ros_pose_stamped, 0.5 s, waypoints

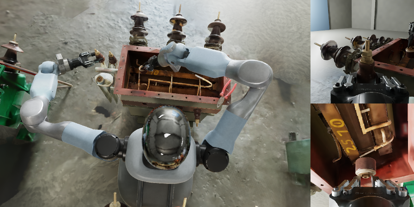R 490 131 712, 15 61 -78, -93 35 9, 24. L 554 399 693, 51 -83 -23, -85 -52 0, 41. Camera -42 33 1701, 30 1 -95, 7 -100 2
right_pose: {position: {x: 0.4901, y: 0.1310, z: 0.7117}, orientation: {x: -0.526, y: 0.782, z: 0.225, w: 0.247}}
right_gripper: {position: 0.0237}
left_pose: {position: {x: 0.5541, y: 0.3995, z: 0.6932}, orientation: {x: 0.684, y: -0.382, z: 0.542, w: 0.305}}
left_gripper: {position: 0.0409}

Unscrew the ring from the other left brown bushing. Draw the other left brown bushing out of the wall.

right_pose: {position: {x: 0.5002, y: 0.1422, z: 0.7218}, orientation: {x: -0.566, y: 0.751, z: 0.227, w: 0.254}}
right_gripper: {position: 0.0000}
left_pose: {position: {x: 0.5605, y: 0.3975, z: 0.6728}, orientation: {x: 0.682, y: -0.382, z: 0.544, w: 0.306}}
left_gripper: {position: 0.0000}
